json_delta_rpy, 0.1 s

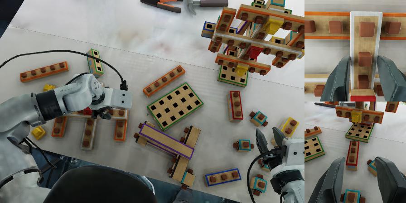R 296 -278 142, 90 29 -32, 30 -95 -1, 39. L 282 149 40, -1 -17 -99, -99 -17 4, 31. Camera 90 -33 687, 37 9 -92, 24 -97 0

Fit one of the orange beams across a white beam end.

{"left": {"position": {"x": -0.6, "y": 0.0, "z": -1.4}, "grip": 0.00}}
